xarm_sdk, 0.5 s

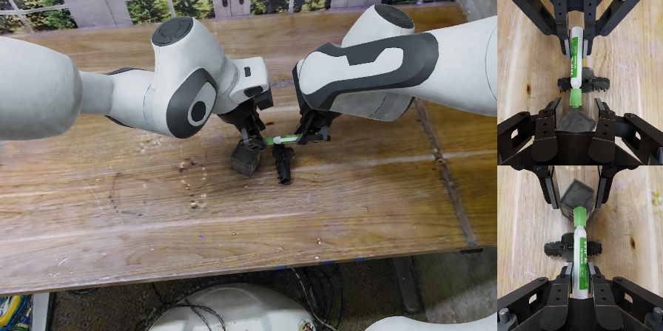R 541 -205 105, 0 34 -94, 100 -1 -1, 16. L 538 -113 124, -1 -42 -91, -100 1 1, 40. Camera 30 -29 892, 49 -6 -87, -12 -99 0
right.set_servo_cartesian([541.1, -205.5, 104.8, -179.5, -19.9, 89.2])
right.set_gripper_position(160)
left.set_servo_cartesian([538.2, -112.9, 123.7, 179.4, -24.8, -90.1])
left.set_gripper_position(395)

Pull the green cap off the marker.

right.set_servo_cartesian([541.0, -205.4, 104.8, -179.5, -19.9, 89.2])
right.set_gripper_position(0)
left.set_servo_cartesian([540.8, -122.4, 103.9, 179.7, -25.1, -90.3])
left.set_gripper_position(2)
